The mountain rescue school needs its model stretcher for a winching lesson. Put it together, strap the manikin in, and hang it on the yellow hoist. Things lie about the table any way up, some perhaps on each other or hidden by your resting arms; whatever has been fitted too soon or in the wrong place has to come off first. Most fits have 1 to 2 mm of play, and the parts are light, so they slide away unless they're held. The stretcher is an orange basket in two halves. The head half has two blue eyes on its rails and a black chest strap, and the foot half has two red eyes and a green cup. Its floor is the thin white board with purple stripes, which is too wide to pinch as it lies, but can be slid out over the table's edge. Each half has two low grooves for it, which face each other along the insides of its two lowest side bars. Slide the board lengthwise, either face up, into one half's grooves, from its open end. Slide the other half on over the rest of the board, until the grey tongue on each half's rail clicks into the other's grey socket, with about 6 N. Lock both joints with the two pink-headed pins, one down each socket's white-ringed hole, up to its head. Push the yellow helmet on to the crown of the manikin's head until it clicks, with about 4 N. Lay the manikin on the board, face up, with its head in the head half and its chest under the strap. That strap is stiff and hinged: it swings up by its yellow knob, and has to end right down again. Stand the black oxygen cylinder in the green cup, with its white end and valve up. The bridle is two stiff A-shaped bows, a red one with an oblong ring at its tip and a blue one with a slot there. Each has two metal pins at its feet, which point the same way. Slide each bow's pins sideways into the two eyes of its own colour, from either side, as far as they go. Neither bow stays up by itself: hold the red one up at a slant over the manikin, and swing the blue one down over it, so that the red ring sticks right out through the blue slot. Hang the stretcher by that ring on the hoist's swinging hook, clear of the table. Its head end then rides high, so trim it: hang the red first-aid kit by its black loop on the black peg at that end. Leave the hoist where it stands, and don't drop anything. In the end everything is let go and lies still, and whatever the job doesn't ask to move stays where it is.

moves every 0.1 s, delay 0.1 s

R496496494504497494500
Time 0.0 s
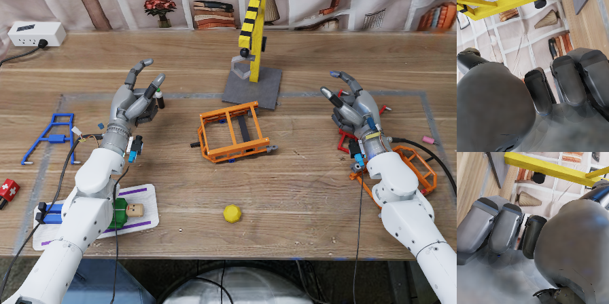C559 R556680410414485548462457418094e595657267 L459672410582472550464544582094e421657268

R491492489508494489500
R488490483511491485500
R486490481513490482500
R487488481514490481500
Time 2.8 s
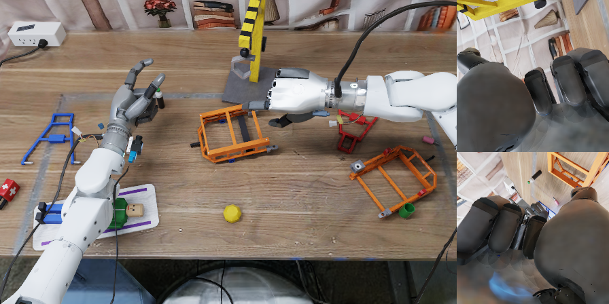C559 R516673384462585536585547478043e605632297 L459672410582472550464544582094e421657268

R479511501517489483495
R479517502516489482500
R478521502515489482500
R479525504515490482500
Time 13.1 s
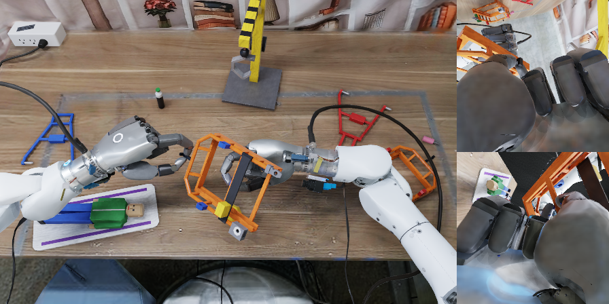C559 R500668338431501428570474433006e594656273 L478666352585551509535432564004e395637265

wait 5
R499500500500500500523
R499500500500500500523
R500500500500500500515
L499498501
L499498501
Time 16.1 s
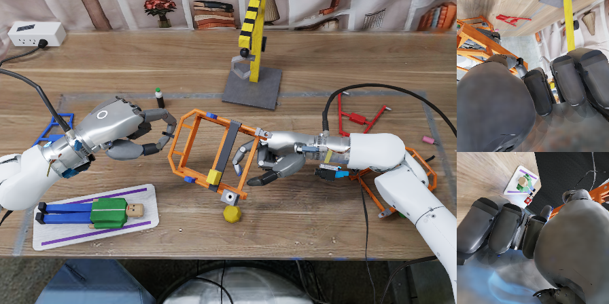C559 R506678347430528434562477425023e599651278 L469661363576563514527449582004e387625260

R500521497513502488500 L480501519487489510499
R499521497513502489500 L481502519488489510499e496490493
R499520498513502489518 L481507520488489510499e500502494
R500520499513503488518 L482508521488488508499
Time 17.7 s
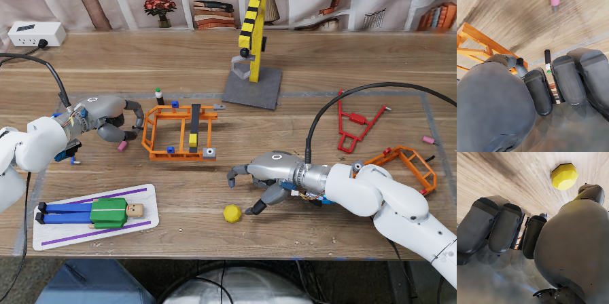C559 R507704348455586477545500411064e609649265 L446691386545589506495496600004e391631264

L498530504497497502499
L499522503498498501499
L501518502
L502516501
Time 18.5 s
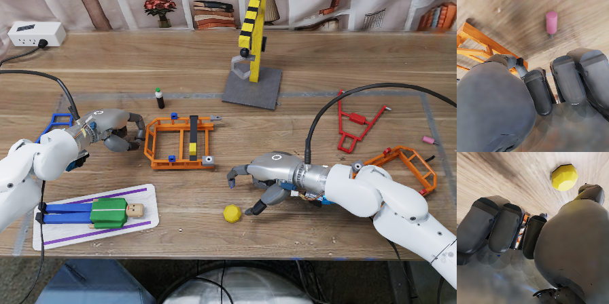C559 R507704348455586477545500411064e609649264 L444706388543590505491499600004e395636267

L503508500
L503509499
L503509499499501501499
L503506499
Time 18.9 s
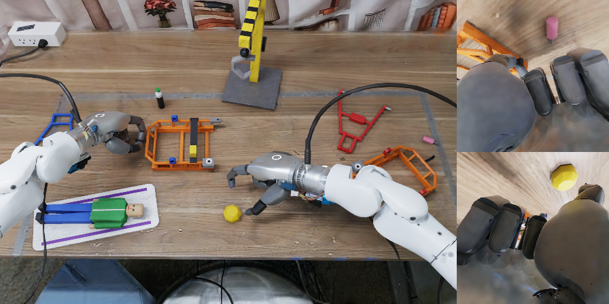C559 R507704348455586477545500411064e609649264 L444708388543590505491499600004e396637268

L502504499
L502504498
L502503498
L502503498
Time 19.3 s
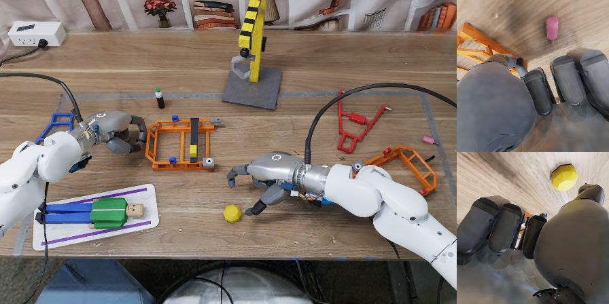C559 R507704348455586477545500411064e609649264 L445709388542591505492499600004e396637268

L502503498
L502503498
L501502498
hold
hold
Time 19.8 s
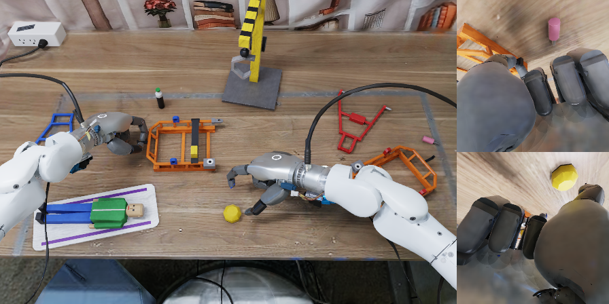C559 R507704348455586477545500411064e609649264 L445709388542591504492499600004e397637268

hold
L500501500500500500525
L500500500500500500525
L500500500500500500517
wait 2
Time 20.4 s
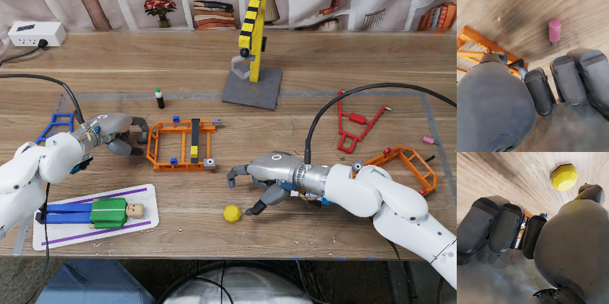C559 R507704348455586477545500411064e609649264 L445710388542591504492500600024e396637268

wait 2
L496490500
L492480500
L487475490501500503500
L486476479500500507500
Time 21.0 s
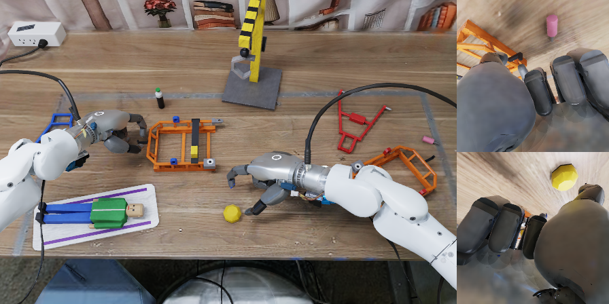C559 R507704348455586477545500411064e609649264 L443705387542591504492499600024e394634266

L489486455499502512500
L492492440499503516500
L495498430498504519539
L496499427497504519539
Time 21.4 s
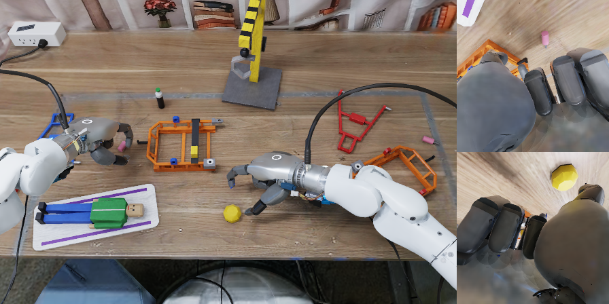C559 R507704348455586477545500411064e609649264 L438698372525597504492498600034e385622256

L498500434497504516536e489455476
L499503440497505515520e497485469
L498505452497502510510
L498504461497500507500
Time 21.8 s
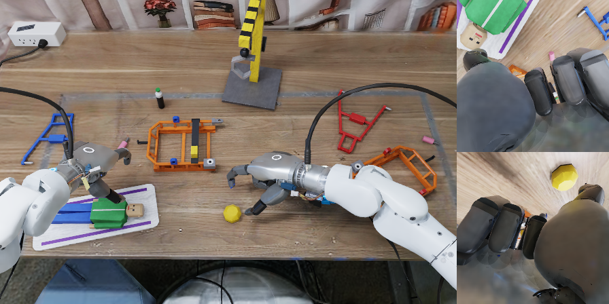C559 R507704348455586477545500411064e609649264 L437695352504600503497497600078e381607247

L500504477497500503500
L501502491e501509490
Le501509494
hold
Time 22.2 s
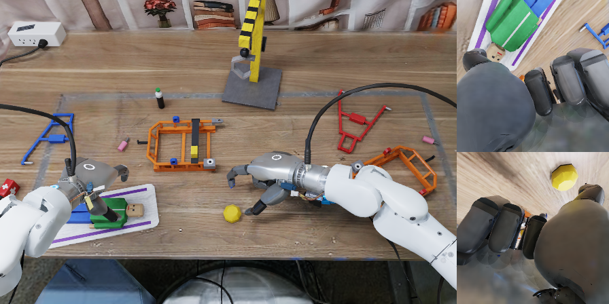C559 R507704348455586477545500411064e609649264 L436697344499600500497500600079e381609240

L502499501
hold
hold
hold
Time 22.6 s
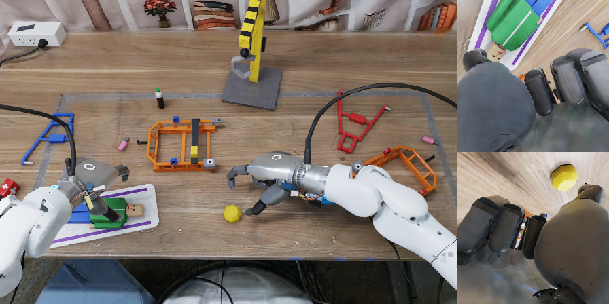C559 R507704348455586477545500411064e609649264 L437696344500600500497500600079e381610240

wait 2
R498513496500505500495
R496526493500510500495
R493529487499508501500 L492512499500500500495e504517488
R491523487498504501500 L486521498500500500495e506524482
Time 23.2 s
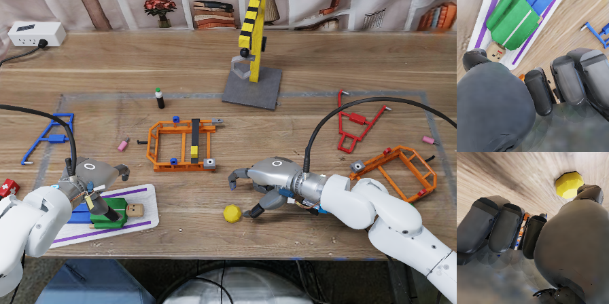C559 R506710348454587482537501407061e608651261 L437697344499600500498500600079e382611239

R494515494 L486521497
R495512497 L490516499
R495510498 L493515500e506516491
R494509497 L493516499e507519490
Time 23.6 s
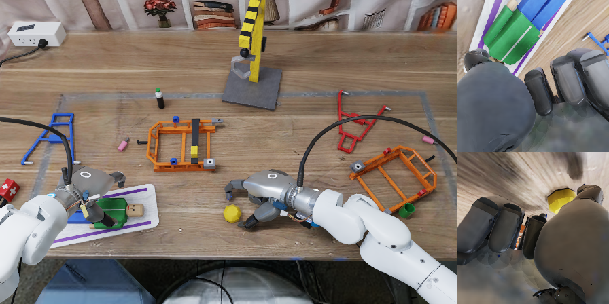C559 R504716345453586482535499406061e606653258 L433704343499600500498500600077e383616235

R495505499 L496511500
R497502500501500500487 L497508501
R499500501501500500487 L499508501
R499500500500500500495 L499509500e505511496
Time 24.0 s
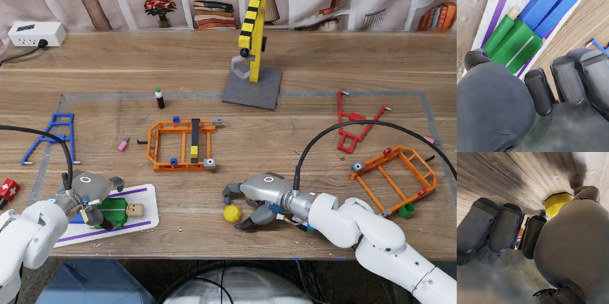C559 R502718344453586483535500406050e604654258 L432708343500600500498500600077e385621233

L499508500e505512495
R500501500 L499508500
L499506501
L500503501500499500487
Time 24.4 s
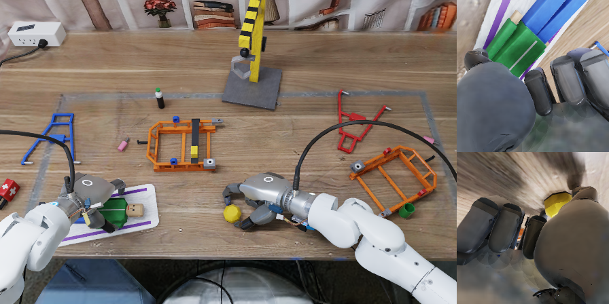C559 R502718344453586483535500406047e604654258 L431711342500600500498500600077e386624233

L501501501501499500487
R500501500500500500460 L501501501501500500460
R500501500500500500460 L501501500500500499460
R501500500500500500468 L500502499499500499460
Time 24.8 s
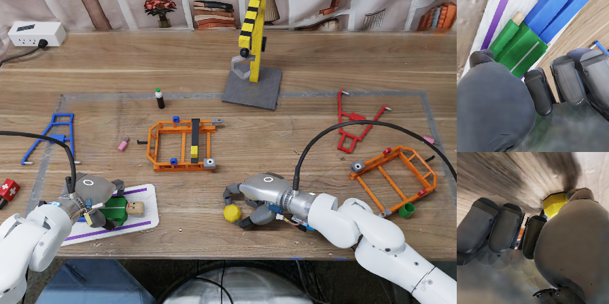C559 R502718344452586483535500406035e604654258 L432711343499600501497499600061e386625233

R501500500500500500468 L499502499499500500460
R501500500500500500468 L499503498499499500460
L499503498500499500460
L499503498500500500460
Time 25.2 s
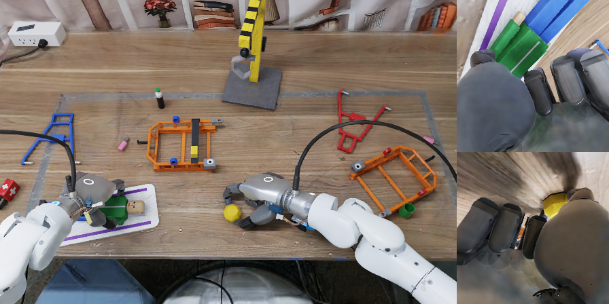C559 R502718344452586483535500406035e604654258 L432711343500600501498499600058e386625233

L499503498
L499503498
L499502498
L499502498
L499503498
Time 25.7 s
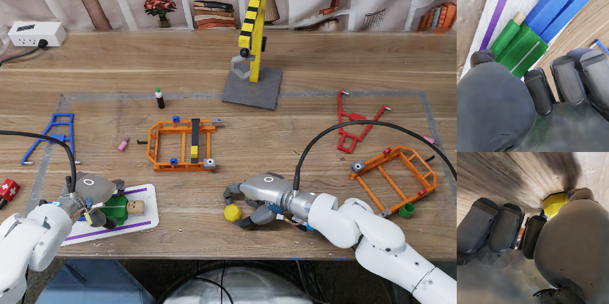C559 R502718344452586483535500406035e604654258 L432711343500600501498499600058e386625233

L499502498
L498503497499499500460
L498503497499499500460
R500489500 L499492497499499500460
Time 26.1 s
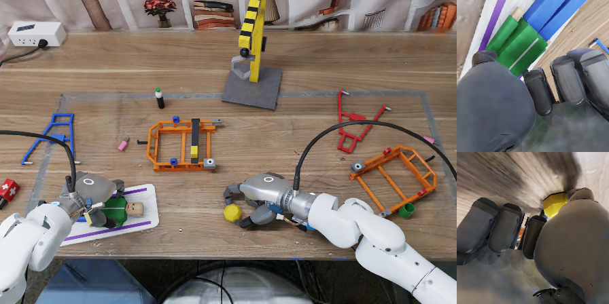C559 R502718344452586483535500406035e605654258 L432711344500600501498499600052e386624233

R500477500 L499480497
R503466505500502506490 L515468507500502499490
R508462509500504512490 L530464515501503497490
R517466513500507517490 L546464523501505496490e503512526
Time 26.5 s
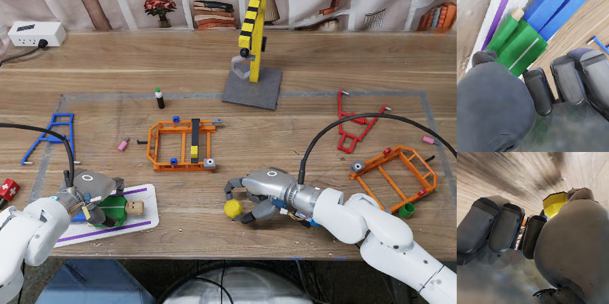C559 R503709345447583482533500406035e607653256 L435704343501600498498502600052e386623234

R521469515500508521490 L554466527501506495490e507520535
R524474515500509522490 L560464531503506493490
R524475515499509522490 L560462532503505493490
R523473514499508522490 L560463530502505494490
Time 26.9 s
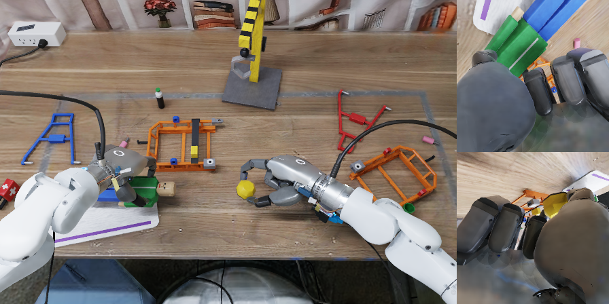C559 R510696350423563488521508403035e609651252 L455694351508600496505503600052e389630246

R522473515499508522490 L561462531503506494490
R522473515499508522490 L561462531503506493490
R521473514499508522490 L560464531502505493490
R521472515499509523490 L560464530502505493490
